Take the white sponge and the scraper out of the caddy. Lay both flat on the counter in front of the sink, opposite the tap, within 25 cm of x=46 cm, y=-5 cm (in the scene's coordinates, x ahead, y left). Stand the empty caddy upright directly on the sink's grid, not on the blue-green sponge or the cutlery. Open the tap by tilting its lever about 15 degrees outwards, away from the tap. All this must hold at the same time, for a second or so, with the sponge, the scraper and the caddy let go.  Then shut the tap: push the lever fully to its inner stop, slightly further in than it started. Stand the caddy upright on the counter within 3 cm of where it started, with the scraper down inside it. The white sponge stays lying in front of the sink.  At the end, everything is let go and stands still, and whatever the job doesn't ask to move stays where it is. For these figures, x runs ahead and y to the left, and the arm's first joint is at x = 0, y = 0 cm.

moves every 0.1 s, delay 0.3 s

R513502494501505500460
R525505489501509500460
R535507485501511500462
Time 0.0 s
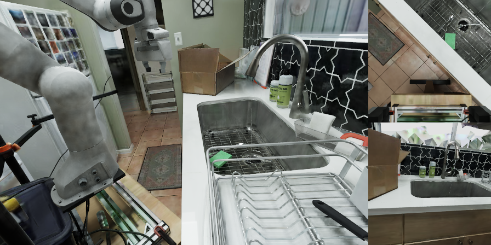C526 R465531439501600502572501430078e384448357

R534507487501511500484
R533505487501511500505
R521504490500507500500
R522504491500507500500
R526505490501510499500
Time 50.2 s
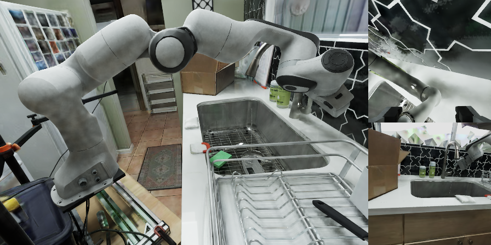C526 R619574421534565568546552428053e487508388

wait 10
R498498503
R496496506
R494493510
R493492511499501500500
R493492512
R493493512
R496497507
R497499507
R497499508
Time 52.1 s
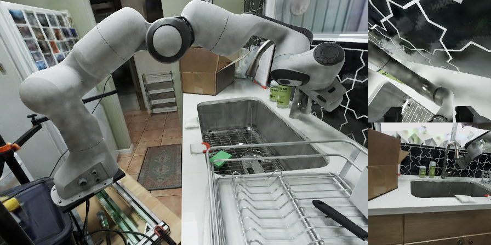C526 R616569427534566567545551427053e486502390

R498498508
R498499507
R498500506
R498500506
R498499508
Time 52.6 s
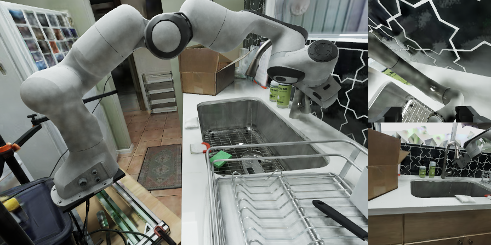C526 R615569430534566567545551427053e485500392

R499500508
R499500506
R499500503
R499500503
R499501503
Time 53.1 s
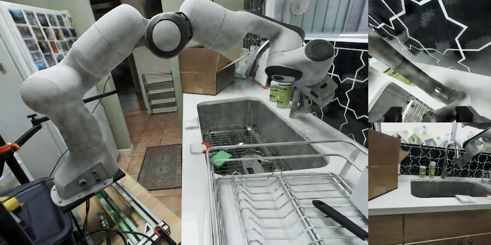C526 R614568432534566567545551427054e485500392

R499501503
R499500503
R499500503
R499501503
R499501503
R499500503
R499500503
R499501503
R499501503
R499500503
R499500503
R499501503
R499500503
R499500503
R499501503
R499501503
R499500503
R499500503
R499500503
R499501503
R499501503
R500501498
R501502494
R498496484
R495488476
R487482472499502503500
R481481474498506504500
R485491485497505503500
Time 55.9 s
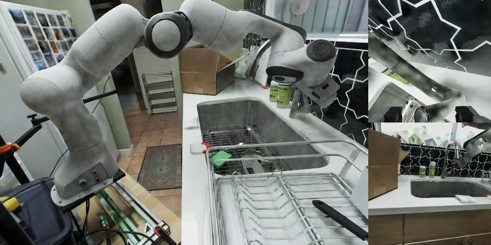C526 R614567427535566567545551427054e484497391

R486500489496508505500
R486507487494512509500
R481507482492515510500
R480502484493515510500
R481504484493515510500
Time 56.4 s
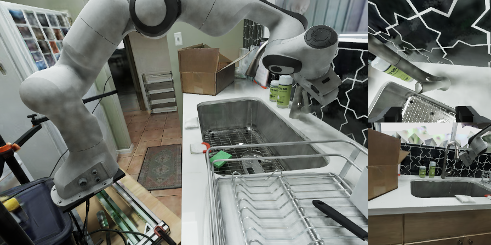C526 R607563417537573558529551419054e479484390

R481506483493514510500
R481504484493514510500
R481503484493515510500
R481504483492515510500
R481505483492515510500
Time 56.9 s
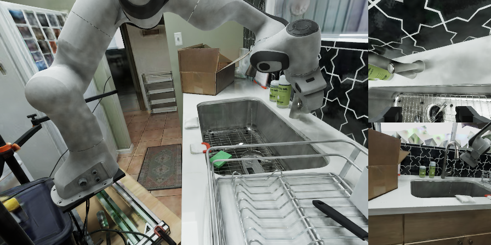C526 R597565409535586538493543410054e473476396

R480504484493515511500
R480504485493514511500
R480505486493514511500
R480506487493514511500
R479507489493513512500
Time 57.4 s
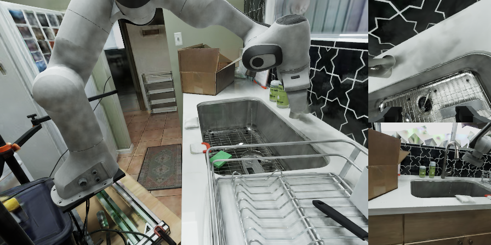C526 R588567401527594520464529411054e468472401

R479508490494513512500
R479510492494513512500
R479511494494513513500
R479511496494513513500
R479511497494512513500
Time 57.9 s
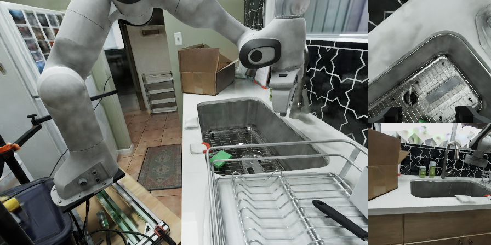C526 R578571396509599506439510422054e466472406

R479512497494512514500
R479513497495512514500
R480512497495512513500
R479512497495512513500
R479512498495512514500
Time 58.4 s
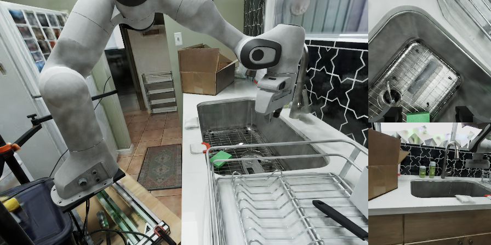C526 R565578395482598497421484440054e467475410

R480511499495512514500
R480512497495512514500
R480512497495512514500
R479512498495511514500
R479512501495510514500
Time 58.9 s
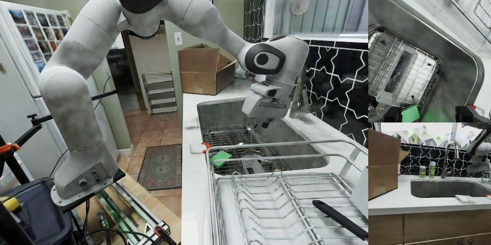C526 R554584394460591496417462460054e470480411

R479513503495509515500
R479513504495509516500
R479513505495507517500
R479512506496506518500
R479512509496504518500
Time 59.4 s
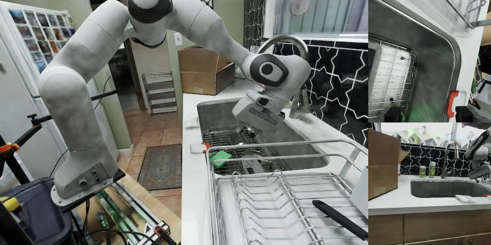C526 R542590395436577497425437480054e475489411

R480512509496503518500
R480512509496503518500
R480511510496502519500
R483511509496502517500
R486510508497501514500
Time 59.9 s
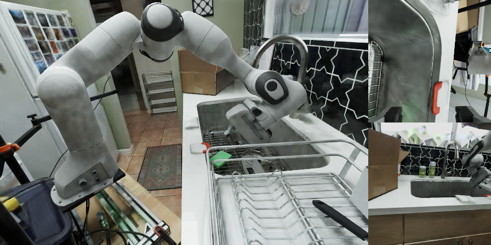C526 R530597400414552499449415491054e480501410

R489506506498501511500
R495502503499501506500
R496503502499501505500
R495503502498501505500
R493505503499501506500
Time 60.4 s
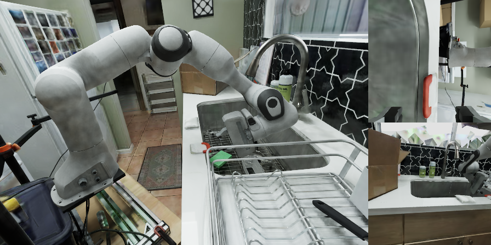C526 R522601404405530499470405496054e483514409

R495505503499501505500
R496502503499501505500
R496503502499501505500
R495504502499501505500
R497503501499501503500
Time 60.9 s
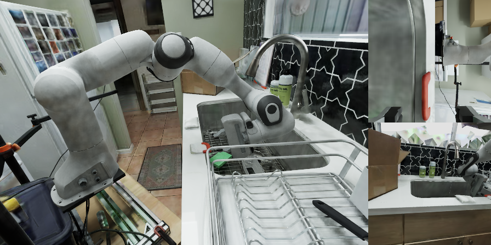C526 R519602405402521499479402499054e484518408

hold
R502499500
hold
hold
hold
